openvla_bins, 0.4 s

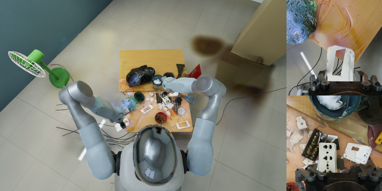R 221 -6 1355, 12 27 96, 87 -49 3, 100. L -177 239 1275, 0 40 92, 56 76 -33, 66. Camera 1358, 0 -40 -92

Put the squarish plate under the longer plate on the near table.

155 120 142 135 147 178 252 128 128 128 128 128 128 130
